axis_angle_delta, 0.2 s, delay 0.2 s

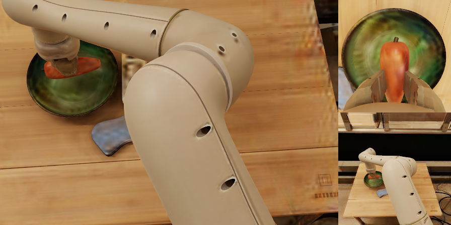R 695 171 79, 0 -1 -100, 100 7 0, 40. Camera 143 18 1069, 39 -4 -92, -11 -99 0

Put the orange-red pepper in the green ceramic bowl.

position: 0.1 -0.1 -2.0; rotation: 0.95 0.14 -0.29 0.1; gripper: 3.4
